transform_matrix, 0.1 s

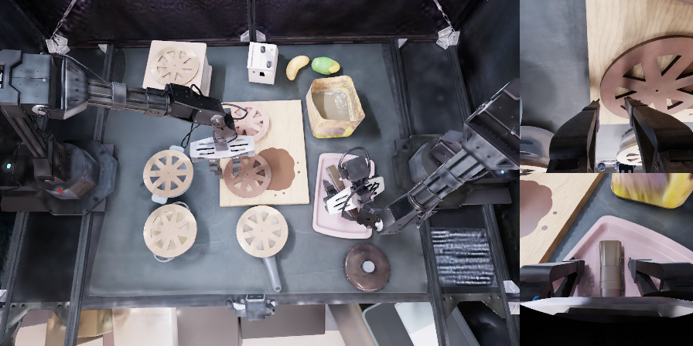R -15 -212 15, 70 31 -64, 39 -92 -1, 48. L -6 68 38, -27 -4 -96, 10 -99 1, 25. Camera -282 -15 874, 32 0 -95, -2 -100 -1
right matrix: 0.596 0.391 0.702 -0.015 0.243 -0.920 0.307 -0.212 0.766 -0.013 -0.643 0.015; gripper: 0.048
left matrix: 0.956 0.105 -0.273 -0.006 0.097 -0.994 -0.041 0.068 -0.276 0.013 -0.961 0.038; gripper: 0.025

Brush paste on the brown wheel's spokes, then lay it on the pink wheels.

right matrix: 0.594 0.387 0.705 -0.013 0.249 -0.922 0.297 -0.214 0.765 -0.001 -0.644 0.013; gripper: 0.047
left matrix: 0.956 0.101 -0.274 -0.007 0.094 -0.995 -0.038 0.069 -0.277 0.010 -0.961 0.035; gripper: 0.024
